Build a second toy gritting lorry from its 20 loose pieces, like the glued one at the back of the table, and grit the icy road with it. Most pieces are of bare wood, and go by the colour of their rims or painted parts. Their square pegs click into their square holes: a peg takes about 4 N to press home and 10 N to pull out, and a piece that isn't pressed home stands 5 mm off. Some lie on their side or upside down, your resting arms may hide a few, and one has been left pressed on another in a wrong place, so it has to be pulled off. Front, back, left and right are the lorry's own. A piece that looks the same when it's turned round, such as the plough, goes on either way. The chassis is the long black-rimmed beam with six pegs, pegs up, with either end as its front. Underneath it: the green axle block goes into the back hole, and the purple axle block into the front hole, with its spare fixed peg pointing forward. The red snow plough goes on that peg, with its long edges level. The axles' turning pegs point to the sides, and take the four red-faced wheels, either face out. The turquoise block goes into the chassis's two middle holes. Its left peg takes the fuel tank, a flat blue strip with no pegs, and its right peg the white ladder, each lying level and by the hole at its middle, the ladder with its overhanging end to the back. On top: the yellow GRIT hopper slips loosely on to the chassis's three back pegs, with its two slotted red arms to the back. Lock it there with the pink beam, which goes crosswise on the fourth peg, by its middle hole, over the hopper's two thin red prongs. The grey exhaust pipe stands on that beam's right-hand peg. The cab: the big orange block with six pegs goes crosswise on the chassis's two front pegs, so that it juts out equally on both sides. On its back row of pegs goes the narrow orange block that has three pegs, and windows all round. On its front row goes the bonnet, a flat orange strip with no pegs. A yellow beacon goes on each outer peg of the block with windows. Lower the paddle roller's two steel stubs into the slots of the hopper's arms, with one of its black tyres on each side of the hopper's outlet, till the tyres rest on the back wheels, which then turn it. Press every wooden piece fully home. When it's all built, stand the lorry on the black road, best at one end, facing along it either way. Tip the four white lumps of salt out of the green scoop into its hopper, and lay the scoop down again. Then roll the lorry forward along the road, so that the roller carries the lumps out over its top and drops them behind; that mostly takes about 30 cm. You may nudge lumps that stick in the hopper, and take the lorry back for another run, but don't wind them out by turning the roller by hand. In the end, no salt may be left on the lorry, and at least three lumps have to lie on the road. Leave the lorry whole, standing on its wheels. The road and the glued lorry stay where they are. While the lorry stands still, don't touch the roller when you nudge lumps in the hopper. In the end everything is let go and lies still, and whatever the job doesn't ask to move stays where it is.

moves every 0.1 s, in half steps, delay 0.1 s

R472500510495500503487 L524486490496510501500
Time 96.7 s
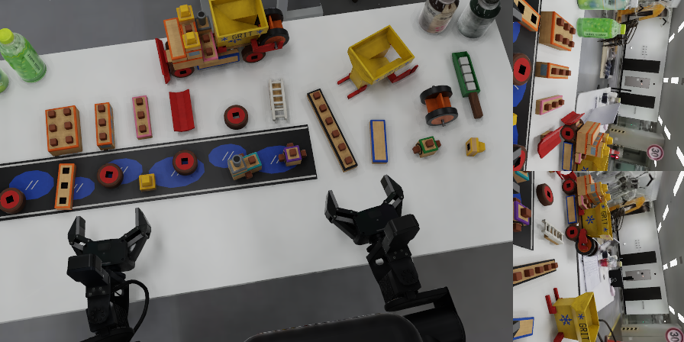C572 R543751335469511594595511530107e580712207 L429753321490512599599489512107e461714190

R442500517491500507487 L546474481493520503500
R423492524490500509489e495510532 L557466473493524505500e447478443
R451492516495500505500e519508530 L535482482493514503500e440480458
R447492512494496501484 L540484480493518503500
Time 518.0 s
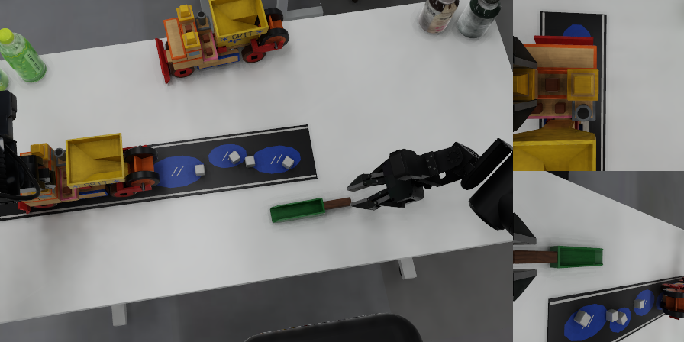C572 R546764326423563488483499599026e620689264 L398743326498598518599499514031e396650250

L484500497
L490500498
L496500499
hold
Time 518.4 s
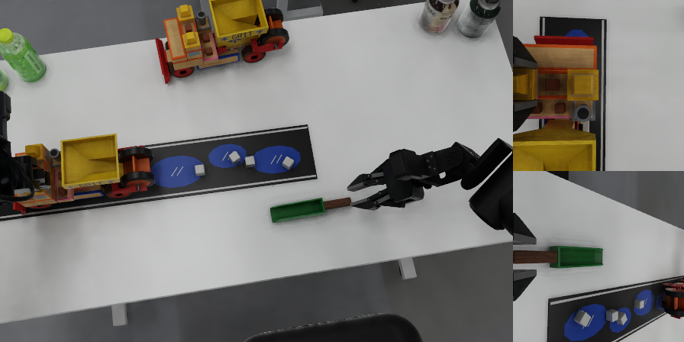C572 R546764326423563488483499599026e620689264 L397743326498598518599499514031e396650249

hold
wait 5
L500500500498500500514
L500500500500500500511
L504492501500500500507
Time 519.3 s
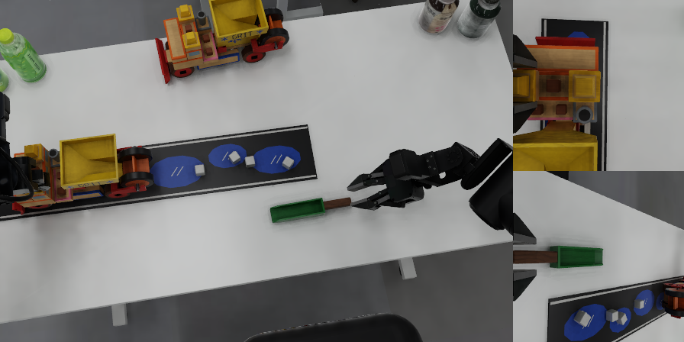C572 R546764326423563488483499599026e620689264 L396743326497599517599500515037e396650250

L504488501
L502462498
L503440492
L503426494
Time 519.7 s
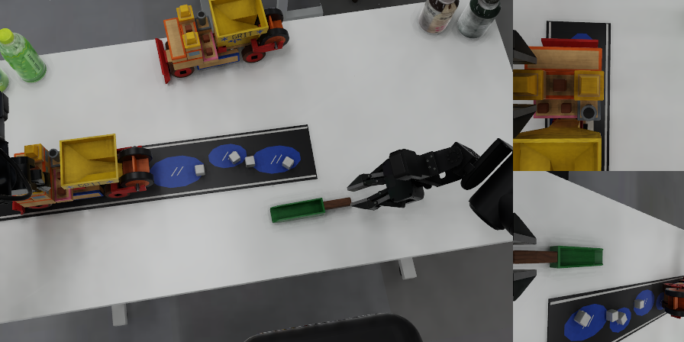C572 R546764326423563488483499599026e620689264 L397737324497599516599501515041e395648248

L503426494
L502454500
L501482504
L502498502
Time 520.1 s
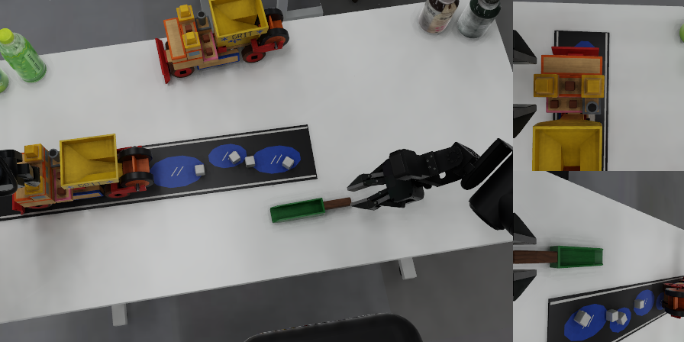C572 R546764326423563488483499599026e620689264 L397729323497599517599500515041e393644245

hold
hold
hold
hold
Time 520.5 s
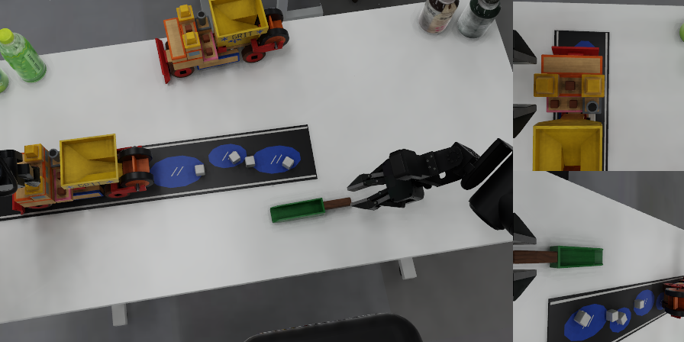C572 R546764326423563488483499599026e620689264 L397728323497599516599500515041e393644245

hold
hold
hold
hold
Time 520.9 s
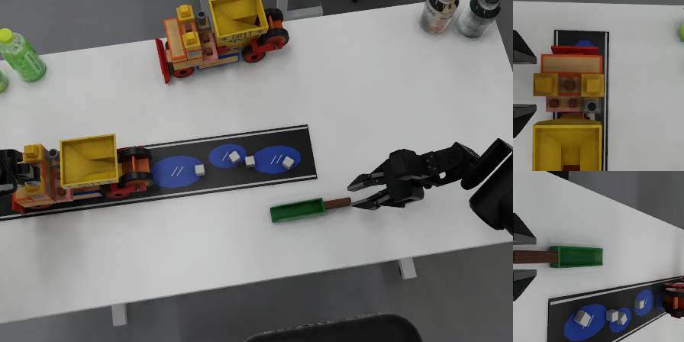C572 R546764326423563488483499599026e620689264 L397728323497599517599500515041e393644245

hold
hold
hold
hold
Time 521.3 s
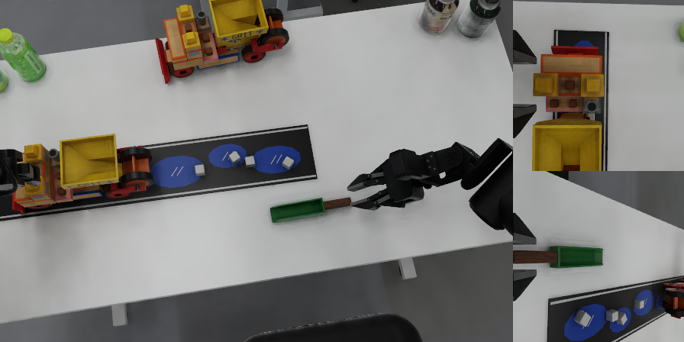C572 R546764326423563488483499599026e620689264 L397728323497599517599500515041e393644245

done
